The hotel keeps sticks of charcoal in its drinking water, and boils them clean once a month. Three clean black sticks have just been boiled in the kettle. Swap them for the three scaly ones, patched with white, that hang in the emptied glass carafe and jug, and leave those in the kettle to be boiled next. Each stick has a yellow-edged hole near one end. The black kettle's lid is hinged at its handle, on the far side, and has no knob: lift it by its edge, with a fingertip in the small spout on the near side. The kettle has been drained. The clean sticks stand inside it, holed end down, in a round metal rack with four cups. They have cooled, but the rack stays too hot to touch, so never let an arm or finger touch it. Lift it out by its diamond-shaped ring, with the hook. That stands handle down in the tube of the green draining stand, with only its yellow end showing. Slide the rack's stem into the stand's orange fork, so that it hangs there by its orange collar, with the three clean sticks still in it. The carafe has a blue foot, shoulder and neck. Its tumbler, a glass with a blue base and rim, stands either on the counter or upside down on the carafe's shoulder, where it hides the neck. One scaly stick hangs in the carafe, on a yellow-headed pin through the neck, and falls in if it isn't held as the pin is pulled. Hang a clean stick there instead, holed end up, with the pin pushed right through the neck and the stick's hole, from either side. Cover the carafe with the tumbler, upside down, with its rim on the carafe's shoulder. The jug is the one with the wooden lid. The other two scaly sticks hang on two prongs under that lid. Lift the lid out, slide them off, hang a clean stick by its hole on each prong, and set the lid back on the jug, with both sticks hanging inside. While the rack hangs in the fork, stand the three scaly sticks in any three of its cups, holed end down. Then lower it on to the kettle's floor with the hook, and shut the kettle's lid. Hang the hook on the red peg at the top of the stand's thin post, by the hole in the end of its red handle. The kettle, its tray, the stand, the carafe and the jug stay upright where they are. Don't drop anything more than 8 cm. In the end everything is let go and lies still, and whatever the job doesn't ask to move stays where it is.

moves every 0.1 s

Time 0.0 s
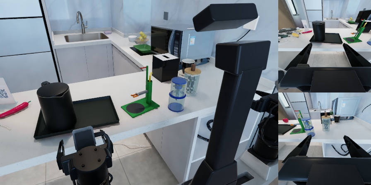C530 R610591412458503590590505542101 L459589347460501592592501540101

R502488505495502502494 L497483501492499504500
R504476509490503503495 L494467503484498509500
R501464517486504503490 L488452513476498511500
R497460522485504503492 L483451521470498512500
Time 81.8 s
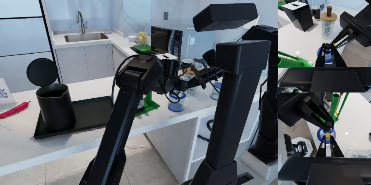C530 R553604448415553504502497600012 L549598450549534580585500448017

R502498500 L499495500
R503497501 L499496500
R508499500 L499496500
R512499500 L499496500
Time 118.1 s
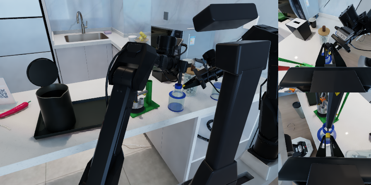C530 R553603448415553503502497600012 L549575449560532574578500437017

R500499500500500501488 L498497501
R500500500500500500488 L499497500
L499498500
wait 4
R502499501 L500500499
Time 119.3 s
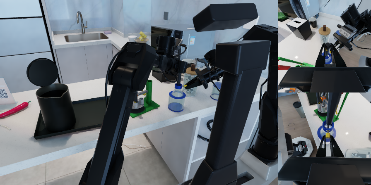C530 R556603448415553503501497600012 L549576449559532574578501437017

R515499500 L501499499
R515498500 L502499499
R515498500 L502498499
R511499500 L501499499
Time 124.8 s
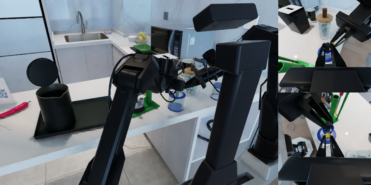C530 R553603448415553503502497600013 L549597449559533574578501438017

R500500500500500500513 L500500500500500500513
R500501500500500500510 L500500500500500500510
hold
hold
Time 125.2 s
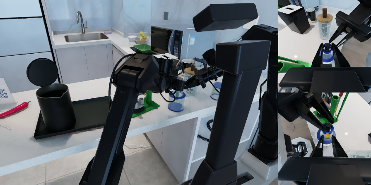C530 R553603449415552503502497600024 L549597449559533574578501438028

hold
R504495499 L497494496
R508490499 L494488492
R511484500 L491480488
R514480502 L489469487
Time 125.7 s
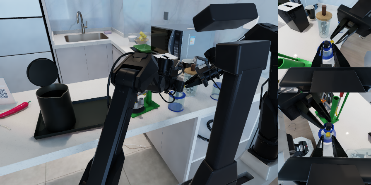C530 R556600448415553502501498600024 L547596446559535573578500437028

R512483502 L489469489503500499500
R509487502 L490474492503500499500
R504493501 L493483496
R502497501 L495488498
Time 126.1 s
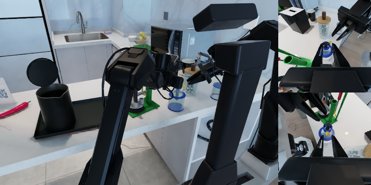C530 R558596448415553503502498600024 L545591444559533573578500437028

R501498501 L496491499
R502498501 L497491499
R502498501 L497491500
R501498501 L497491500
L497493500
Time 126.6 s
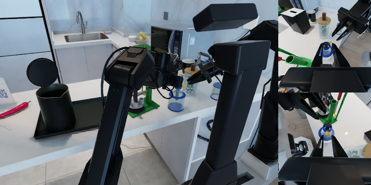C530 R558596448415553503502497600024 L545589443559533574578501437028

L499495500
L499498500
hold
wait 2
R510496507504509498510 L486500494501496499507
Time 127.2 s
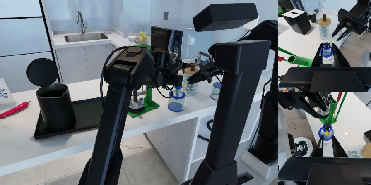C530 R559596449415553505504497600026 L544589443559532574578501438030

R520493515507517496510 L473500489502493498507
R531493521508525496518 L458499483503490498513
R536497525507530497514 L450498479504488498510
R542505525504533498520 L446499475503486498515
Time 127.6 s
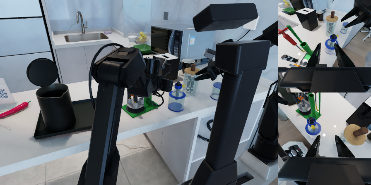C530 R571593458427555540540486591049 L528590436549528582586501448046

R545511524502534500514 L446499474503486498510
R549518521500536502520 L447500473503487498515
R551523518499537503514 L447501472503486498510
R554525511498537505521 L448502471503485498515
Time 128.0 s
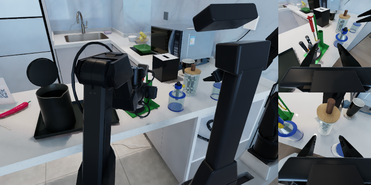C530 R592599468455552573581488558075 L508592426534524591594501465065

R556526506498537508515 L449502470503486499510
R549524500498532508515 L457502474502488499511
R541521496499526506509 L465501478502489499506
R526513495500517504507 L478499485502493499505
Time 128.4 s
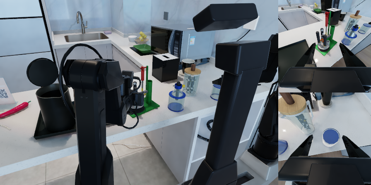C530 R610605469484548586598498520094 L492593417520521596598501480078

R517510495499511503500 L486500490501495499500
R508505498499505502500 L493499496
R503503499 L497500499
R501503499
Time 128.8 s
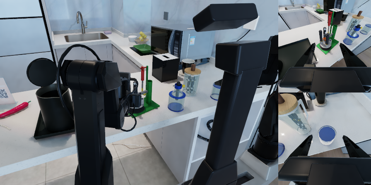C530 R613607468488548587599500513095 L490593415517521596598500483080

R500503499
R500503500
R500503500
hold
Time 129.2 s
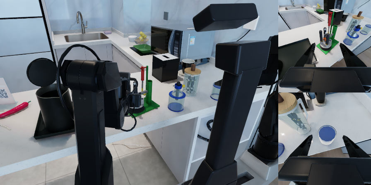C530 R613607468489549587599500513095 L490592415517520596599500483080

hold
hold
R499508504
R498515509
R498525513
